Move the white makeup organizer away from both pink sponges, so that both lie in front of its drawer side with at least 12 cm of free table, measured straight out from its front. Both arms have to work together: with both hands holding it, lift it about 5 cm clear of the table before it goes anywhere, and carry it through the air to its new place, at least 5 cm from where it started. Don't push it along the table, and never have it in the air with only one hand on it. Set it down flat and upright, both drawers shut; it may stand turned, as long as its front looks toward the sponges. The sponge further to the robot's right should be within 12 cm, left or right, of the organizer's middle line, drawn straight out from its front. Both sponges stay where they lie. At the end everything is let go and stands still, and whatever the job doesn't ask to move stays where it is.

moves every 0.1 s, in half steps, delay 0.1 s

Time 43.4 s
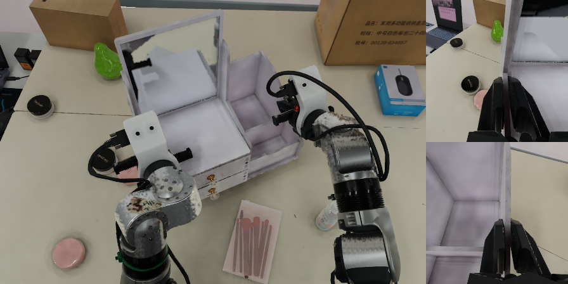C560 R531629352466552578592501539005e551610273 L468618329463543583591499541005e477629264

R498488498 L498488502e514490505
Le512498499
hold
L500496502
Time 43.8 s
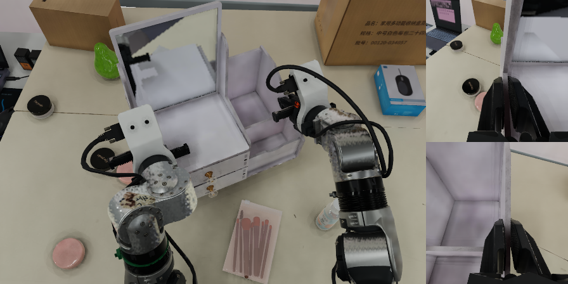C560 R531627351467553578592501539005e551609273 L468617329464543583591499541005e479627266

L500496502
L500496502
hold
hold
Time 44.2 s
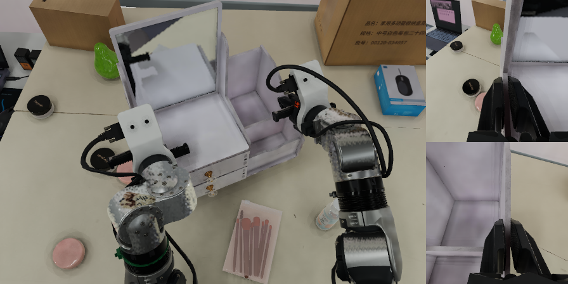C560 R530627352467552578592501539005e551610273 L468616329464543583591499541005e478627266

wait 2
R508500494500508500496 L503500512500508500496
R517500489500516500496 L505500524500516500496
R529500482500526500496 L512502539500526498496
R535502476498532500496 L517502551500532498496
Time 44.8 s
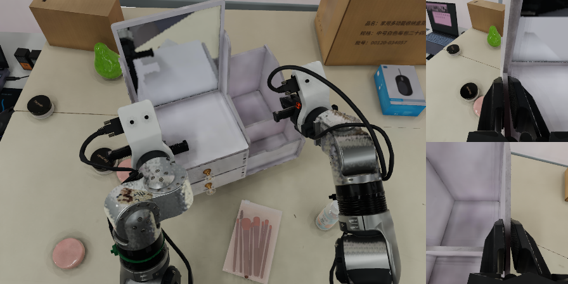C560 R533627351473552581595501531005e550612271 L469616333470542586594500533005e475626268

R539500474498536500496 L523502557500536496496
R539498472500538500496 L527502557500538496496
R537498472500538500496 L531502556500538496496
R537498472500538498496 L535502558500538494496
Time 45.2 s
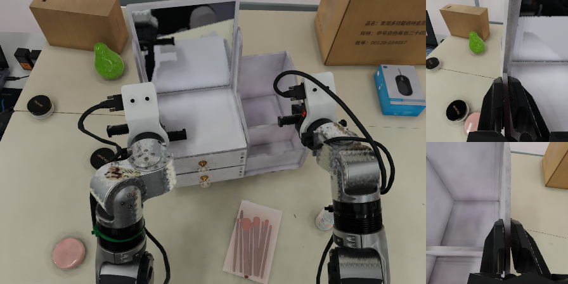C560 R538628347489553584599501513005e549617269 L471617342486543589599501515005e467623272

R535494472502538498496 L539500558500538494496
R533494472502538498496 L539500558500538494496
R529492474502538498496 L541500558500538492496
R527490475504538496496 L543500558500538492496
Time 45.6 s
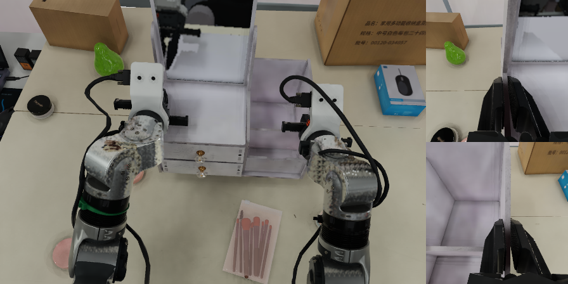C560 R543628342507554584600501490005e543622267 L477617352506544590600502492005e459616276

R525492475504538496496 L545500558500538492496
R521490475504538496496 L547498558500538492496
R515502483504530496496 L536510542500530494496
R511512489504520494496 L526522529500520494496
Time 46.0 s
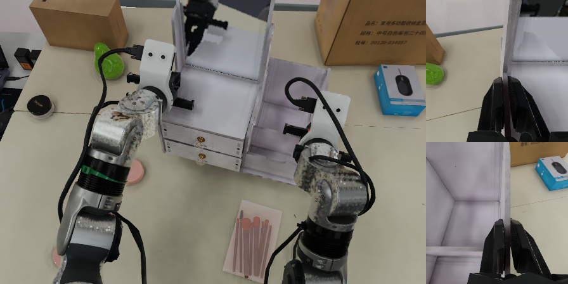C560 R546629338525555580595501469005e535624266 L485618362526545585596500471005e459607280

R506528498506510494496 L515536515502510494496
R506534502508506494496 L506538508504504494496
R500532504508502494496 L500534504504500494496
R498522506508502494496 L500526502504500494496
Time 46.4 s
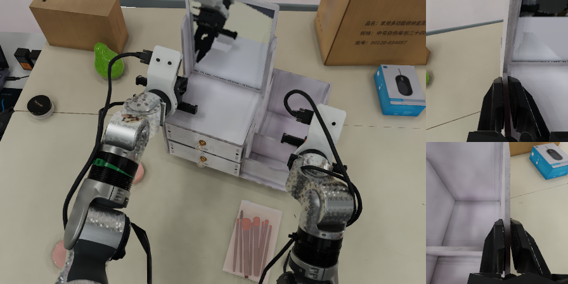C560 R547636336530556577593501463005e533627263 L487626364531546583594499465005e461606281

R500506506508502494496 L502510504504500494496
R500502506506500494496 L502506504504500494496
R502504504506500494496 L504506502502500494496
R502508504506500496496 L502510502502500494496
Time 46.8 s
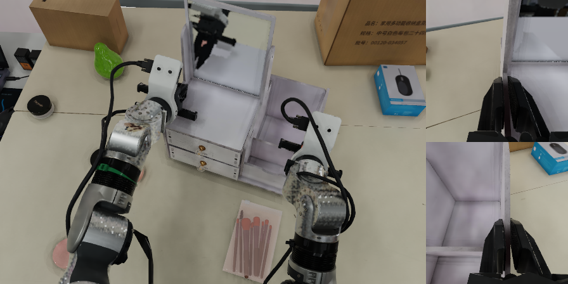C560 R547640336530555578593501463005e533629260 L487630364531545584594500465005e462608280

R500508504506500496496 L502510502500500494496
R500508502504500494496 L502512500500500494496
R500510500502500494496 L500516498498500494496
R500514498502500494496 L500520496496500494496
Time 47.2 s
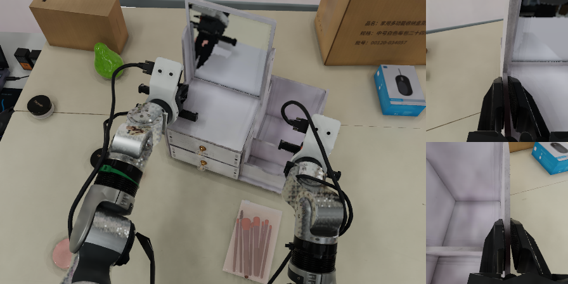C560 R547642337530553579593503463005e534630259 L487631365532542585594500465005e462609280

R500512498 L500520496496500494496
R500510496 L500518496494500494496
R500508496498500494496 L500518494494500494496
R500508496498500494496 L500518494492500496496
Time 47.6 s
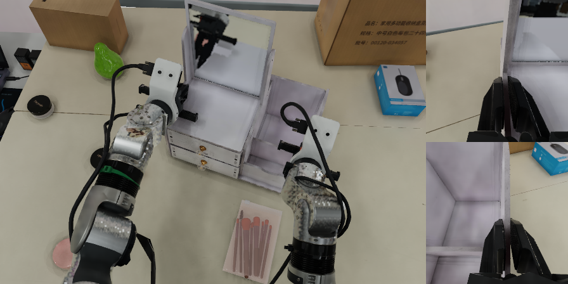C560 R547642338531552580593503463005e534630259 L487631365532541585593500464005e463609280

R500510494498500494496 L500516494492500496496
R500508494498500494496 L500518494492500496496
R500508494 L500516494494500496496
R500508496 L500516494494500496496
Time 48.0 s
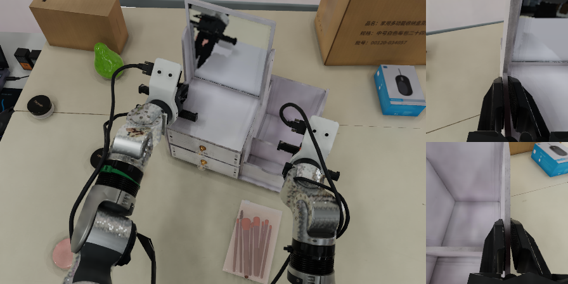C560 R547642338531551580593501463005e534630258 L487631365533541585593499464005e463609280

R500508496 L500514494494500498496
R500508496 L500514494
R500508496 L500514494
R500508496 L500512496
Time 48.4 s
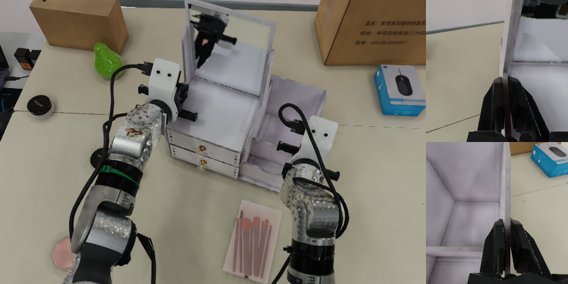C560 R547642338532551580593501463005e534630258 L487631365533541585593498464005e463609280

R500506496 L500510496
R500506498 L500512496
R500506498 L500512496
R500506498 L500510496
R500506498 L500510496
R500506498 L500510496
R500504498 L500510496
R500504498 L500510496
R500504498 L500510496
R500504498 L500510496
R500504498 L500510496
L500512496
R498502500498500500524 L500506498496500500526
R498500500498500500524 L500500500496500500526
R502496508492500504517 L499478482496500500518
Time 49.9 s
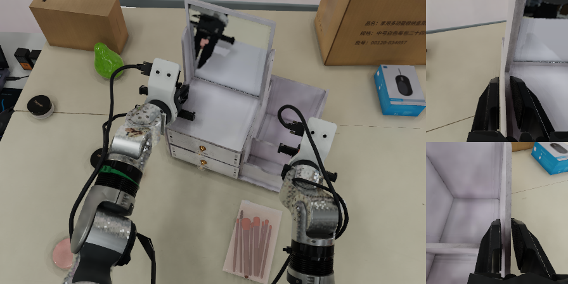C560 R547644336532554578593499463025e534630259 L486631366532542585594498466027e462610280

R505488518486500509500 L500454466
R505490520482500509500 L527444452
R505496516482500509500 L554440453506504498500
R505498514484500509500 L568432458512504495500
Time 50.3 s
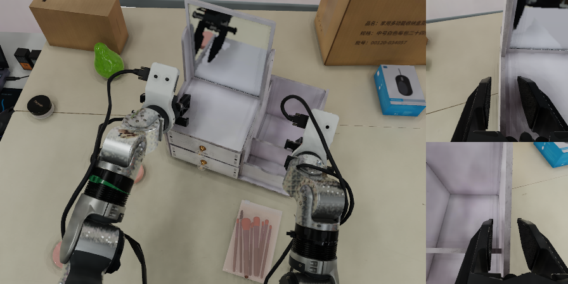C560 R548645338530562572593499462028e534626263 L487630359530548582594498466029e459613278

R503492516486500509500 L572444462512502495500
R503492518488500509500 L574458464510500495500
R503492518488500509500 L572464468510500495500
R503490518488500509500 L570468470510500495500
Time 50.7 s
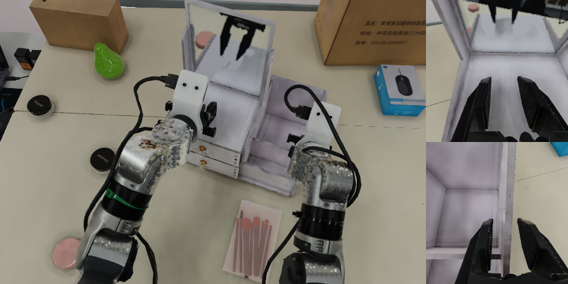C560 R549646339527573563593499462028e535620269 L501626350532547582594499465029e464617276

R501490518488500509500 L565474474510500495500
R501490516490500507500 L559478479508500496500
R501490516494500506500 L549478485508498496500
R503486516496500504500 L541480488508498496500
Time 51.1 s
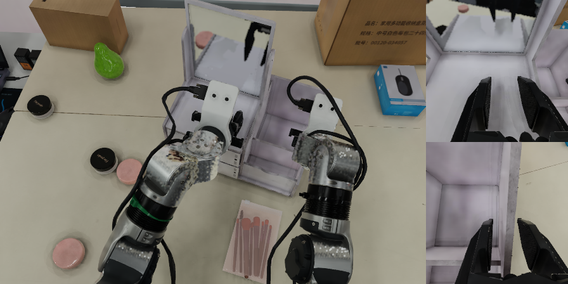C560 R549648340524580555593498463028e537614273 L512626345532547582593498464029e471619275

R503482518498500504500 L536480492510500495500
R501482520500500504500 L528480496510500497500
R501482518500500504500 L526480499510500495500
R501480518 L524482499508500496500
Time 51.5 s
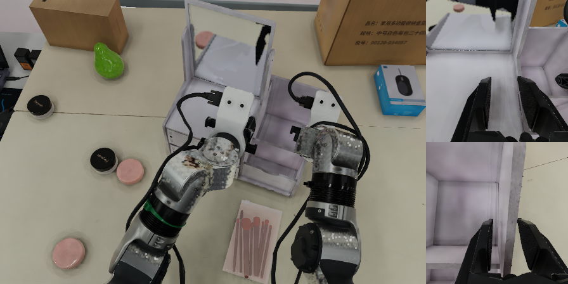C560 R549648341522584551593498463028e538610275 L516627343532547582593499464029e474620274

R503480518504502504500 L522480499508500496500
R503478518504502504500 L520482499508498496500
R503478520504502504500 L520482499508498496500
R503478518 L516482501508500496500
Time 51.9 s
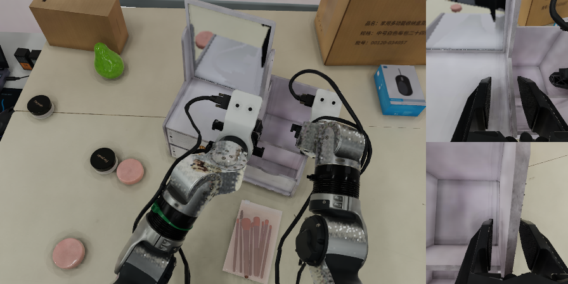C560 R549649341520586548593499463028e539607276 L519627342532546583594499465029e476620273

R503478516506500502500 L510482503508500496500
R503476516508500500500 L508480504508500496500
R503474518510502499500 L506478504508500494500
R501480514508502500500 L508478504506500494500
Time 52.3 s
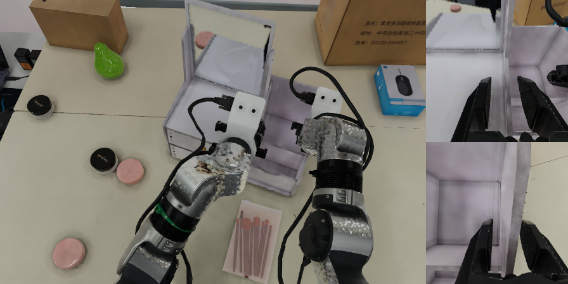C560 R549648342519585548593500463028e540605277 L519627342531546583594500465029e476620273

R501486510 L508478504506500494500
R500490506 L506480504506500496500
R502496502 L504486502
L504490502
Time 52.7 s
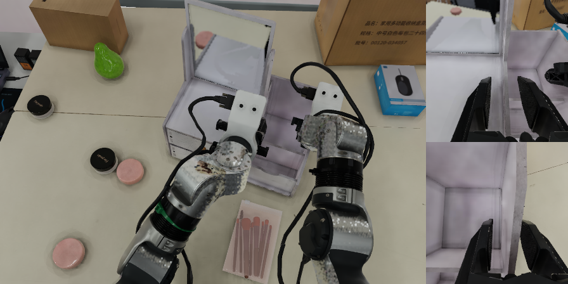C560 R549646343519584550593501463028e540604277 L520626342532545584594499465029e476620273

L502494500
hold
hold
hold
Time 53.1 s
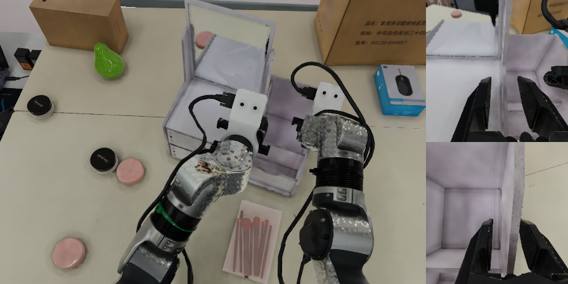C560 R550646343520584550593501463028e540604277 L520624342532543584594498465029e477620273

hold
R498502500 L502512506
L505522510
L505522510
R498500500500500500492 L504522508
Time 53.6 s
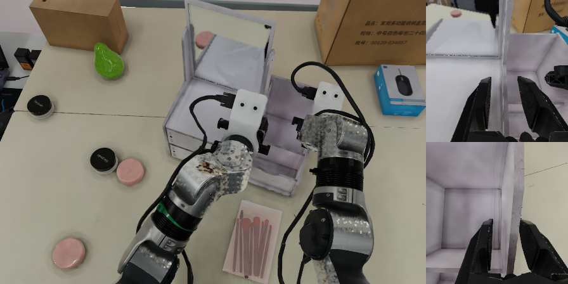C560 R549646343520584550593501463028e540604277 L521626343532543584594498465029e477620273

R498500500500500500492 L504524506
R498500500500500500495 L502524508
L502522506
R500500500500500500494 L502520506500500500487
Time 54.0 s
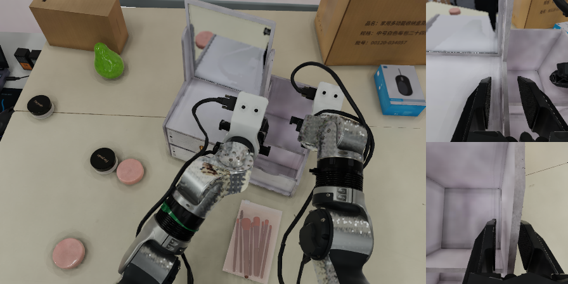C560 R549646343520584550593501463020e540604277 L521629344532543584594498465029e477620273

R500500500500500500494 L502520506500500500487
L502520506500500502493
L500516502
L500512500
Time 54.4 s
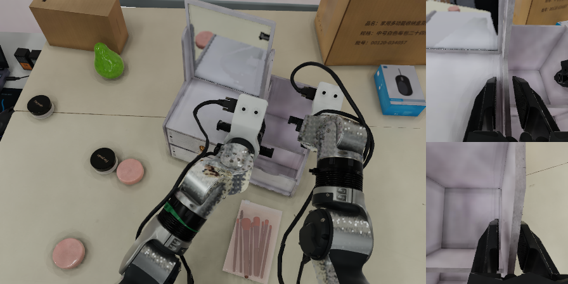C560 R549646343520584550593501463015e540604277 L522631345532542585594498465017e477620273

L500510498
L498510498
L498510498
L498510498
L498510498
L498510498
L498510498
L498508498
L498508498
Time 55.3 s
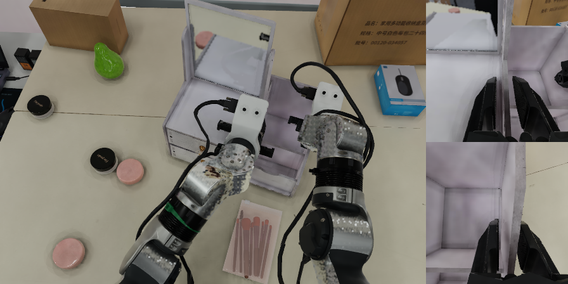C560 R549646343520584550593501463015e540604277 L522631345532542585594498465017e477620273

R500500500500500500486 L498508498496500500483
R500500500500500500486 L500508498496500500483
L498506500498500500496
L498506500
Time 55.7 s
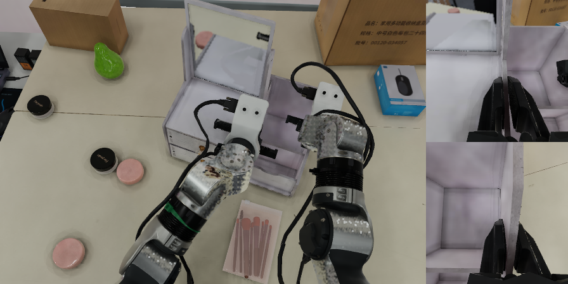C560 R550646343520584550593500462005e540604277 L522631345533542585593498464005e477620273

L498506500
L498506500
R500498500 L498500498
R500494500 L498494498
R500492500 L498488500
R500492500 L498488500
R500488502 L498482500
R500486502 L500476500
R502486504 L500478502
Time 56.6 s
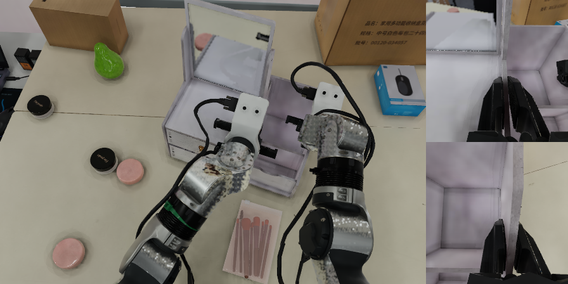C560 R549646343519585549593500463005e540604277 L522631345533544584593499464005e477620273

R504486504 L502480502
R504488506 L502482502
R504488506 L502482502
R504488506 L504482502
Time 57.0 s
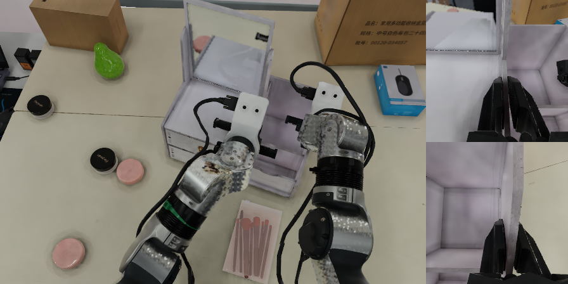C560 R549646342519585549593500463005e539604277 L521631345532545583593499465005e477620273

R504488506 L504482502
R504488506 L502482504
R504490506 L502484504
R504492506 L504486504
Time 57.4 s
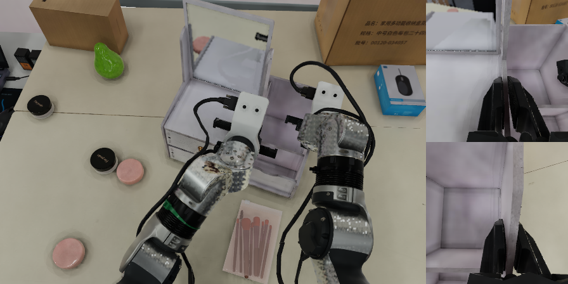C560 R549645342520585549593500463005e539603278 L521630345532545583594499465005e477619273

R504492506 L504486502
R504494504 L502488504
R504496504 L502488502
R502496504 L502490502
R502492504 L504486502
R502490504 L504482502504498498496
R502486504504500504496 L504478502504496498496
R502486504504500506496 L502476502506496498496
R500488506504500506496 L502478504506496498496
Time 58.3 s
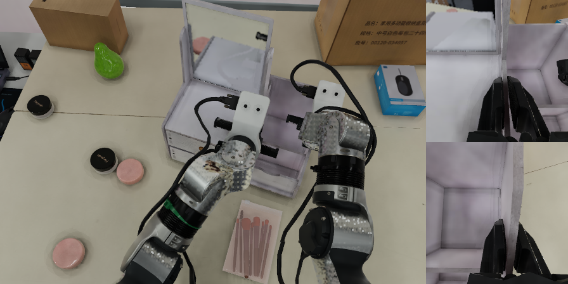C560 R550644342521585548593498463005e540603278 L522629344532545583594498465005e478619274

R496492508504502506496 L500482504506498498496
R498492506504502504496 L500484506506498498496
R498494506504502504496 L502484504506498498496
R498494508506500504496 L500484506506498498496
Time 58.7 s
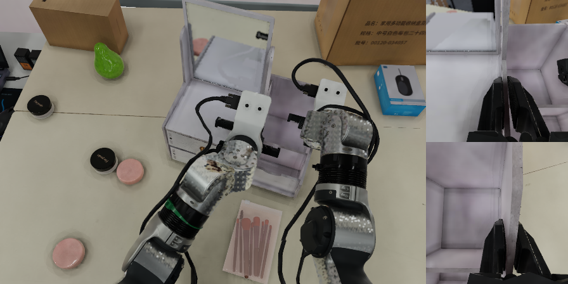C560 R550643342520585548593499463005e540603278 L522629344531545583594499466005e478619274

R496494508506500504496 L498486506506498498496
R496494506506500504496 L500486506506498498496
R498498504 L500490504
L500494502
